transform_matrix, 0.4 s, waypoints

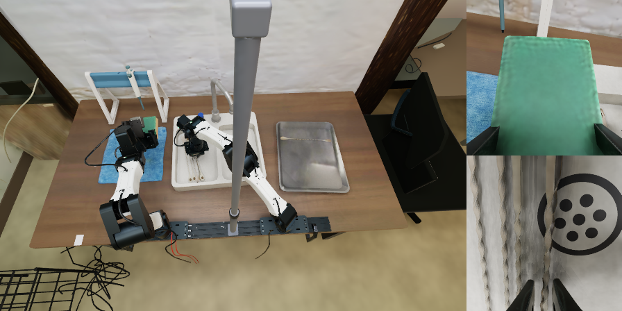R 349 128 26, -5 16 -99, 28 -95 -16, 15. L 373 305 200, 86 -5 -50, 5 -98 18, 57. Camera -183 -19 999, 48 -3 -88, -5 -100 1
right matrix: 0.959 0.278 -0.046 0.349 0.282 -0.946 0.158 0.128 0.000 -0.165 -0.986 0.026; gripper: 0.015
left matrix: 0.500 0.048 0.865 0.373 0.177 -0.983 -0.047 0.305 0.848 0.177 -0.500 0.200; gripper: 0.057

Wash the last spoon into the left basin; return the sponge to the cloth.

right matrix: 0.983 0.182 -0.031 0.325 0.185 -0.974 0.132 0.098 -0.006 -0.135 -0.991 0.088
left matrix: 0.498 0.048 0.866 0.373 0.177 -0.983 -0.047 0.306 0.849 0.176 -0.498 0.200; gripper: 0.016
